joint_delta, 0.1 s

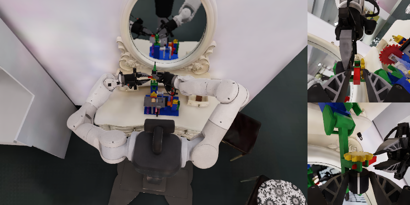R joints 42 -67 -65 -105 -30 19 -22, 522 35 288, 53 78 -33, -66 62 42, 36. L joints 40 -34 -37 -87 -17 -41 -37, 495 81 272, 24 -96 -15, -50 1 -87, 22. Camera -199 12 1242, 47 2 -88, 6 -100 1

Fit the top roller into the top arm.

R500500500500500500500494 L502512498499496497499499
